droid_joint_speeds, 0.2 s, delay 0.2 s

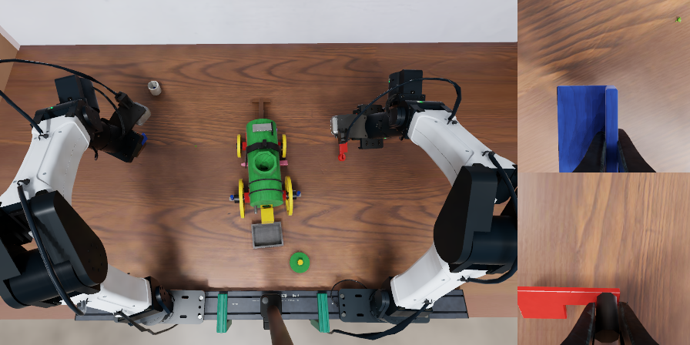R joints -2 109 73 -33 -25 -95, 421 -200 91, 34 40 -85, 92 5 39, 11. L joints 19 102 74 -49 12 42, 365 328 121, 28 -13 -95, -45 -89 -1, 6. Camera 56 27 794, 34 0 -94, 0 -100 0

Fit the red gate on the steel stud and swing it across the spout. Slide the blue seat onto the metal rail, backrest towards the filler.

[0.12, -0.11, -0.07, 0.19, -0.34, 0.01, 1.00, -0.26, 0.06, 0.23, -0.25, 0.06, 0.26, 1.00]
